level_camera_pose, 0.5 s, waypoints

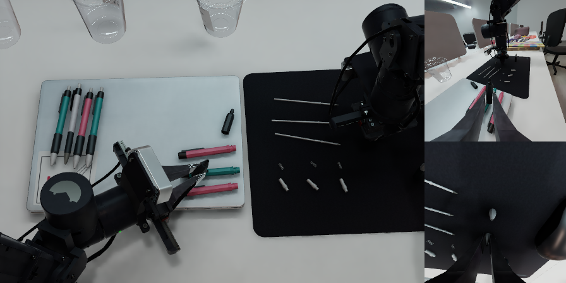R 237 834 418, 1 100 -2, 96 0 27, 11. L -42 759 323, 86 14 49, 48 11 -87, 12. Camera 849, -2 90 44, 100 2 0
R559708355501600498596500527011 L489690331586514549548511413012

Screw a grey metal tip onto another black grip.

R559709355501600498597500525000 L490686328587507549548513413000
